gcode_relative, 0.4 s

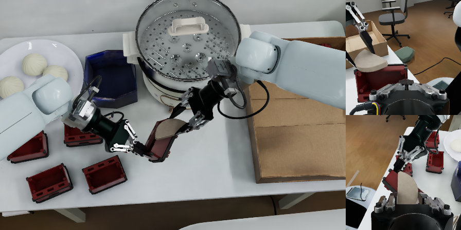R 444 -14 190, -20 63 -75, 97 24 -6, 45. L 383 55 145, -38 -73 -56, -87 49 -4, 3. Camera 91 18 1094, 39 -3 -92, -8 -100 0

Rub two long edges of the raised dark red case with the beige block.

T1 G91 G1 X-23.6 Y-60.1 Z10.5 A-2.2 B-1.4 C1.9 S0.0
T2 G91 G1 X-0.7 Y-0.1 Z1.0 A-0.1 B0.0 C-0.2 S0.0
